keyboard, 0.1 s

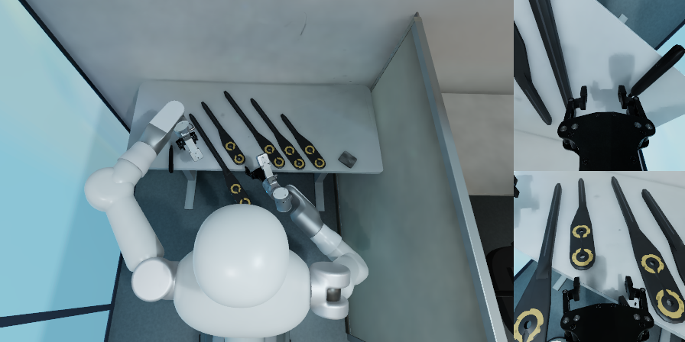R 15 1156 496, -39 50 77, 89 0 46, 70. L -277 1117 579, -2 100 10, -84 3 -54, 47. Camera 1202, 2 93 38, 100 -2 0

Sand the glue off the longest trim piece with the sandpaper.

R> d28 f1 s1 e1 x1 L> d21 f6 w2 l1 x1
